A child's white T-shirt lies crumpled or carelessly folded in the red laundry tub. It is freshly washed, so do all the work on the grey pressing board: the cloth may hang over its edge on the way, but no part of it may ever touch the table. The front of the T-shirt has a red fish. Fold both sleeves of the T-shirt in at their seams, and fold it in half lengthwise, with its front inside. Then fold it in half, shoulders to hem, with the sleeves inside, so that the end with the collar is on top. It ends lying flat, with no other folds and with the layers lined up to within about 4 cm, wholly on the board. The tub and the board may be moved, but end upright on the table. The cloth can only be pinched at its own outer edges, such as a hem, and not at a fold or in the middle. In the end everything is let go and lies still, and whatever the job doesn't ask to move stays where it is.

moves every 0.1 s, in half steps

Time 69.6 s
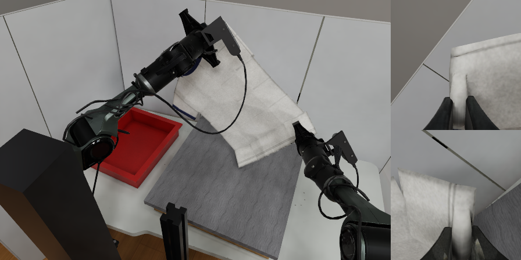C543 R582656408516538591553574460012 L510587447534512593555578470008

R527422518501488466490 L478514537485500473493
R521436514500490475490 L486512528489500478493
R522432516499492471490 L487514530489500478493
R523426518500488468490 L485518532486500475493
R515442514498496475490 L493514523489502480493
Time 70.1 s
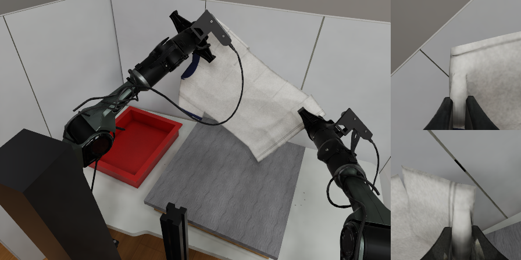C543 R587644412514535593570562465012 L505590454535515593566567465008

R509466508499500484490 L499512515494502487493
R510464511496500480490 L500516519491502486493
R516444522494498470490 L495522529487500481493
R518422528496496461490 L491526537485500473493
R518414530497496459490 L490532541482498472493
